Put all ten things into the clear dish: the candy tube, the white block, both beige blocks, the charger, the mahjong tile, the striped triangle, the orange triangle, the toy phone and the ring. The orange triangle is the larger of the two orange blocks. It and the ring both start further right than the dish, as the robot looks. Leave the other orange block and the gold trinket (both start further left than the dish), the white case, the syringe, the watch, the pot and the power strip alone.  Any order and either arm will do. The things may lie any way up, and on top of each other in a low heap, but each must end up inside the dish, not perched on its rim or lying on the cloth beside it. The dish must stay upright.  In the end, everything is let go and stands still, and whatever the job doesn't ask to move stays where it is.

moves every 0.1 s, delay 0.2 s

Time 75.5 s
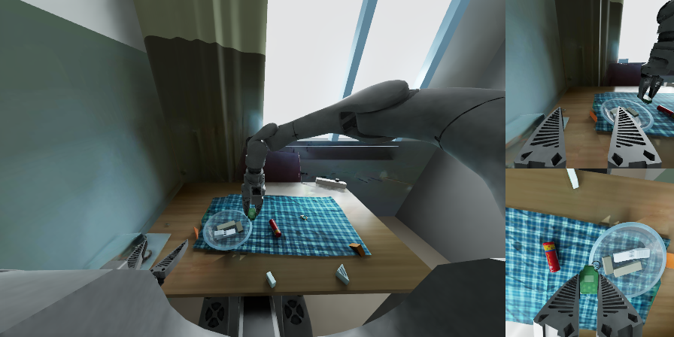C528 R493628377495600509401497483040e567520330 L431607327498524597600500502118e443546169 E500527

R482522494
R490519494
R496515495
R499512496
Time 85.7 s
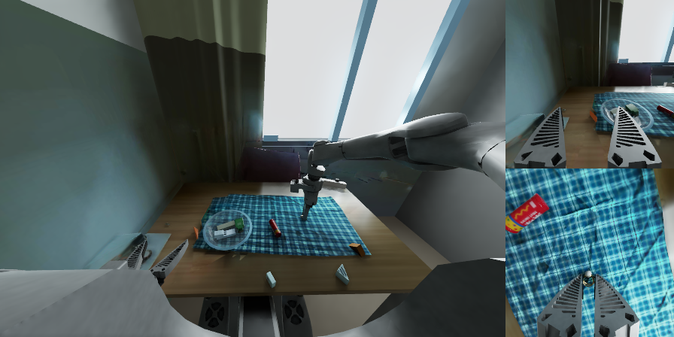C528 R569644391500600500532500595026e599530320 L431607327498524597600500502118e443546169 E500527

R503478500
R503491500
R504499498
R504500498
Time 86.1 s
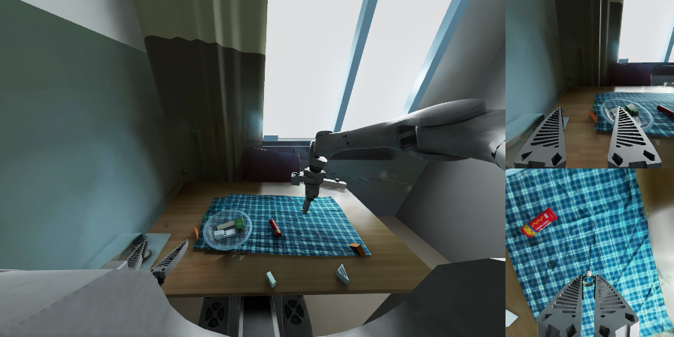C528 R569636391499600501532500595026e600526320 L431607327498524597600500502118e443546169 E500527

R503500499
R503500499
R503500499
R503500498
R503500498
R503500499
R503500499
R503500498
R502500498
R503500499
R503500499
R503500499
R502500498
R502500498
R496496497500499499500
R489491496
R472486493500497499500
R458483491500495500500
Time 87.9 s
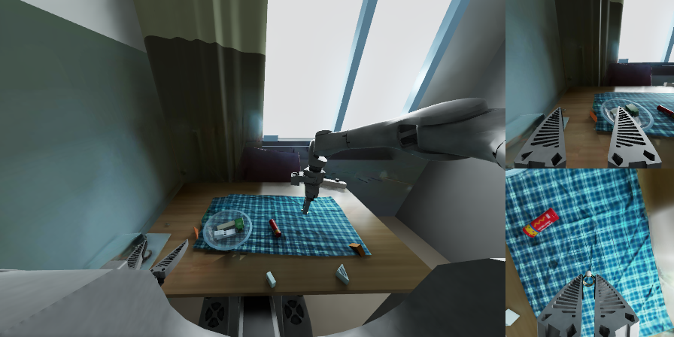C528 R568635390500600500531500595026e599524320 L431607327498524597600500502118e443546169 E500527

R443487487500492500500
R435493485500490500500
R431498482499487500500
R432501481499486499500
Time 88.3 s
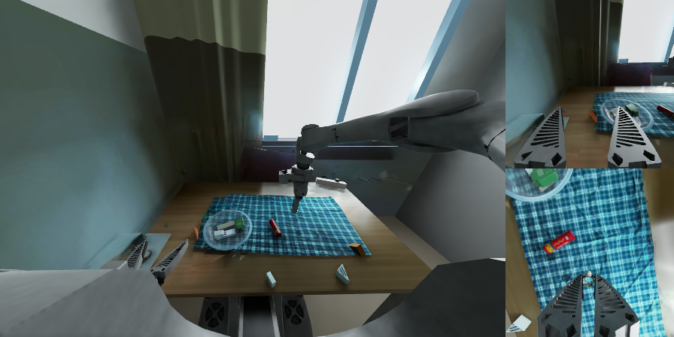C528 R546629386500600501521499598026e592522324 L431607327498524597600500502118e443546169 E500527

R431502481499486499500e461508513
R430502480500486500500e459509511
R433503480500487500500
R432502482500487499500
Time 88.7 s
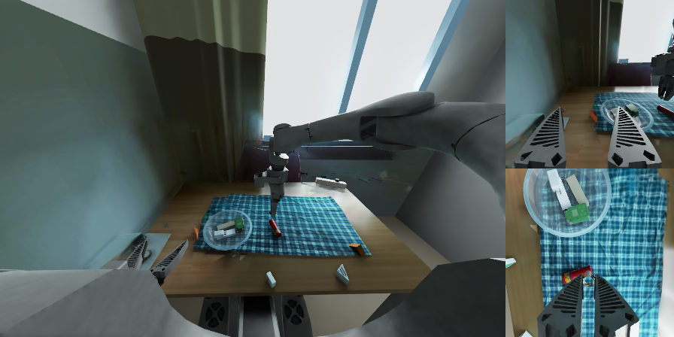C528 R518629379499600501501499600026e576523329 L431607327498524597600500502118e443546169 E500527

R431501483500488499500
R429501483500488500500
R436505484500490500500
R443509485500493500500
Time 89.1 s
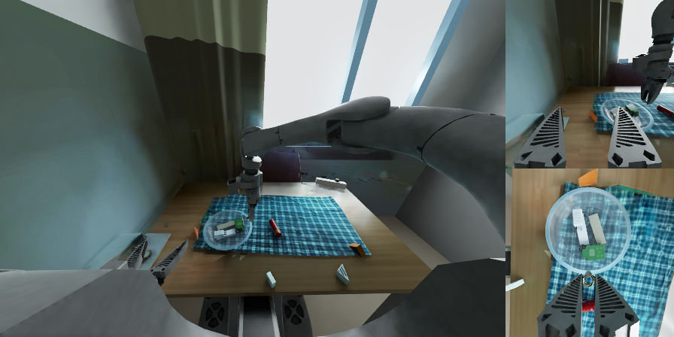C528 R492629372499600501485499599026e558526330 L431607327498524597600500502118e443546169 E500527

R463517490500496500500
R480523493
R494523497
R499520499
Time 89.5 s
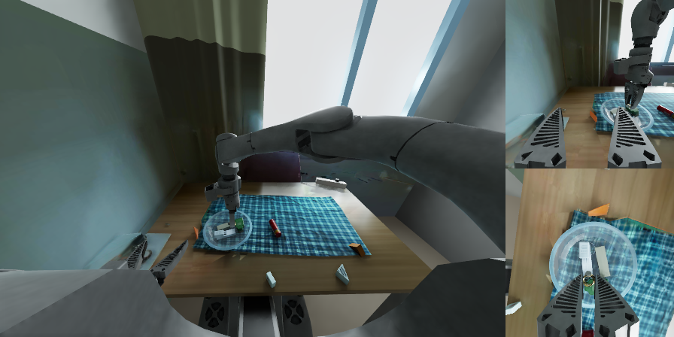C528 R475635368499600501479499598026e543531327 L431607327498524597600500502118e443546169 E500527

R501515500
R501511500
R502508501
R502506501e498509497
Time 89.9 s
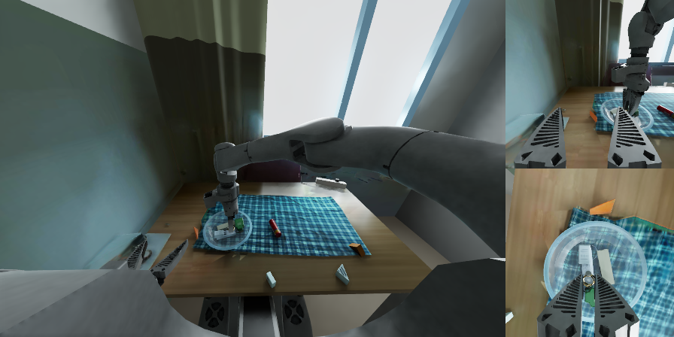C528 R475641367499600500478499598026e541535326 L431607327498524597600500502118e443546169 E500527

R502504502e498507498
R503503498
R503501500
R503501500
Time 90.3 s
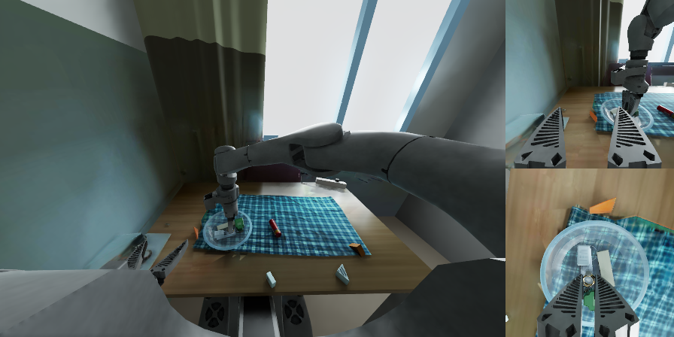C528 R474642368499600501478499597026e541537326 L431607327498524597600500502118e443546169 E500527

R503501500
R503501499
R503501499
R502500499
R502500499
R502501499
R502501499
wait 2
R501500500500501499514
R501500500500501499512
R499500499499500500508
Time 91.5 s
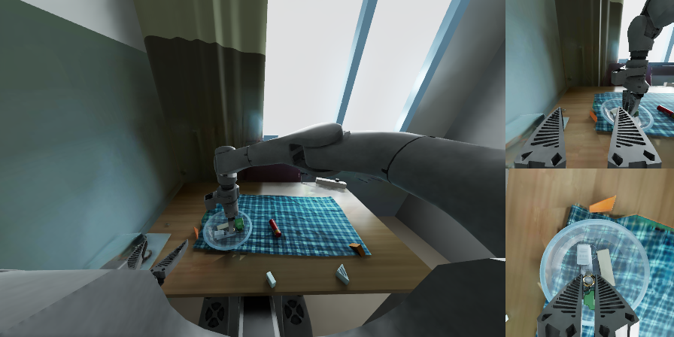C528 R475642368500600501478499598029e541537326 L431607327498524597600500502118e443546169 E500527

hold
hold
hold
R499492499
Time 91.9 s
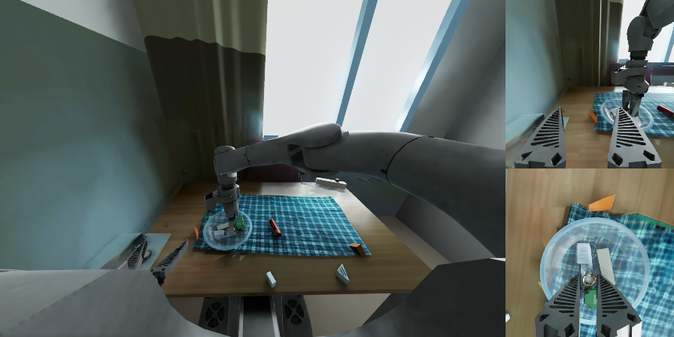C528 R475642368500600500479500598036e541537326 L431607327498524597600500502118e443546169 E500527

R500483500
R503468501
R507458501501502500500
R527463499501506500500
